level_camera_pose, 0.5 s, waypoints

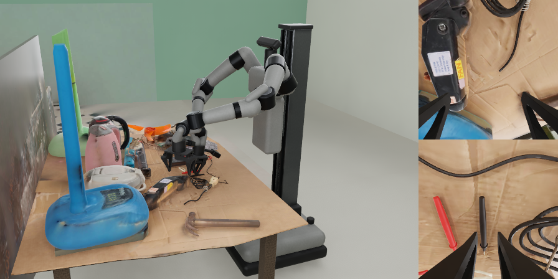R -64 786 1714, -13 99 -5, 36 0 -93, 25. L -121 677 1485, 0 100 0, 91 0 -42, 89. Camera 813, 0 34 94, 100 0 0
R484696678487599495536500407025 L470669621500600500591500458089

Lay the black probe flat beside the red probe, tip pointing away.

R483680679486599496535501406026 L470669621500600500591500458090
